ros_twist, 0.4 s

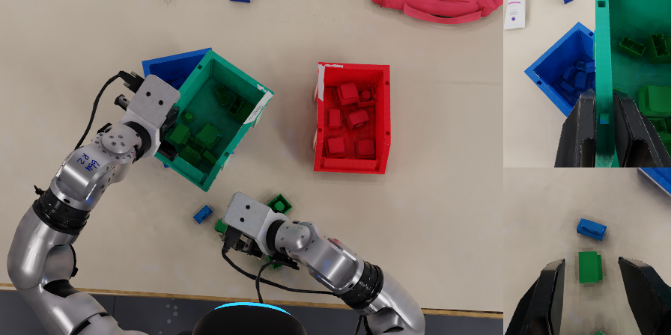R 241 48 55, 22 72 -66, 95 -30 -1, 39. L 383 152 166, 71 -29 -64, -46 -88 -12, 11. Camera 40 -7 1067, 28 3 -96, 11 -99 0

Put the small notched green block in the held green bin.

right_twist: {linear: {x: 0.004, y: 0.005, z: -0.051}, angular: {x: 0.00, y: 0.00, z: 0.00}}
right_gripper: {position: 0.041}
left_twist: {linear: {x: 0.000, y: 0.000, z: 0.000}, angular: {x: 0.00, y: 0.00, z: 0.00}}
left_gripper: {position: 0.000}
